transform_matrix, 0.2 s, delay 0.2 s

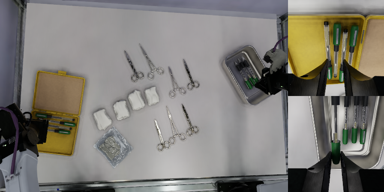R 432 -356 103, 36 22 -91, 49 -87 -2, 15. L 266 464 56, 14 27 -95, 99 -14 10, 24. Camera 303 199 850, 10 -13 -99, -1 -99 13
right matrix: 0.795 0.491 0.356 0.432 0.440 -0.871 0.217 -0.356 0.417 -0.016 -0.909 0.103; gripper: 0.015
left matrix: 0.101 0.985 0.137 0.266 0.952 -0.136 0.273 0.464 0.288 0.103 -0.952 0.056; gripper: 0.024

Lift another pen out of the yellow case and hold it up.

right matrix: 0.801 0.489 0.345 0.432 0.442 -0.872 0.210 -0.357 0.404 -0.015 -0.915 0.101; gripper: 0.000
left matrix: 0.111 0.988 0.103 0.259 0.955 -0.135 0.264 0.461 0.275 0.069 -0.959 0.053; gripper: 0.026
